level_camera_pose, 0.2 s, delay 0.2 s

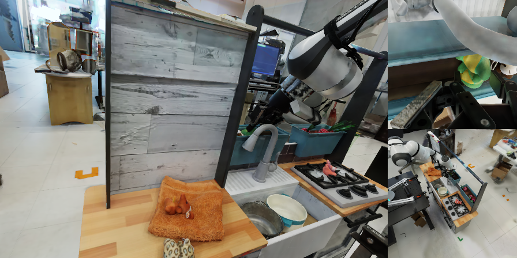R 257 220 634, -39 90 22, -86 -27 -43, 46. Camera 497, 6 37 93, 99 -16 0
R564555409461590522414473457046

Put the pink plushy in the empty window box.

R573544407462588528411473464045
